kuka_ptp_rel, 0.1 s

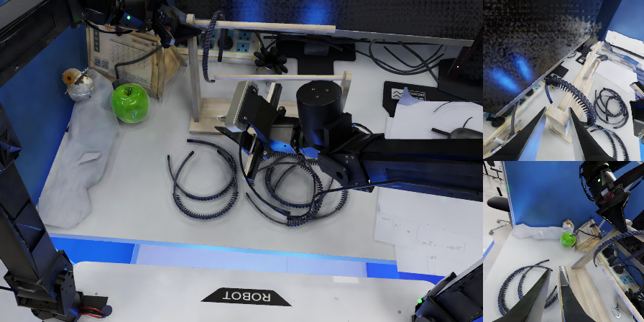R joints 42 90 44 29 -28 -27, 284 52 164, 31 91 -27, 93 -24 27, 13. L joints -7 104 92 -33 46 30, 460 125 223, 38 -78 -50, -86 -50 13, 33. Camera -114 -7 704, 52 4 -85, 6 -100 -1

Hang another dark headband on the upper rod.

R: PTP_REL {A1 0.84, A2 -0.13, A3 2.72, A4 -7.70, A5 1.90, A6 -6.78}
R: GRIP(14.2)
L: GRIP(24.3)
